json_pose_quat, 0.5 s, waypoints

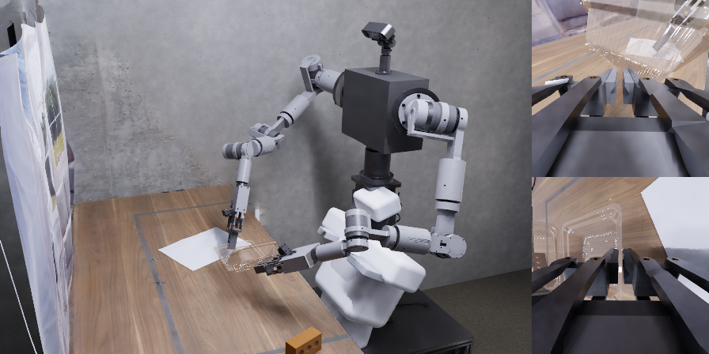R 580 113 78, 33 47 -82, 5 -88 -48, 6. L 559 366 121, 53 -71 -47, -80 -61 1, 8. Camera 1020 1681 923, -32 -88 -34, -94 34 0
{"right": {"position": [0.580, 0.113, 0.078], "rotation": [0.247, -0.954, 0.019, -0.167], "gripper": 0.006}, "left": {"position": [0.559, 0.366, 0.121], "rotation": [0.233, 0.769, -0.378, 0.460], "gripper": 0.008}}

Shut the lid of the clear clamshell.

{"right": {"position": [0.580, 0.113, 0.040], "rotation": [0.243, -0.956, 0.017, -0.166], "gripper": 0.005}, "left": {"position": [0.559, 0.284, 0.159], "rotation": [0.097, 0.894, -0.244, 0.364], "gripper": 0.009}}
